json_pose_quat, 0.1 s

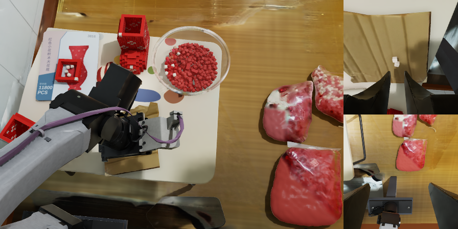R 273 -273 323, 47 0 -88, 1 -100 1, 87. L 191 144 39, 2 -24 -97, -99 -15 1, 20. Camera 50 -4 737, 30 7 -95, 8 -100 -4
{"right": {"position": [0.273, -0.273, 0.323], "rotation": [0.002, 0.970, 0.005, 0.241], "gripper": 0.087}, "left": {"position": [0.191, 0.144, 0.039], "rotation": [0.085, 0.752, -0.647, 0.089], "gripper": 0.020}}

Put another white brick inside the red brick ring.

{"right": {"position": [0.273, -0.273, 0.324], "rotation": [0.002, 0.970, 0.005, 0.242]}, "left": {"position": [0.191, 0.147, 0.033], "rotation": [0.084, 0.765, -0.632, 0.089]}}
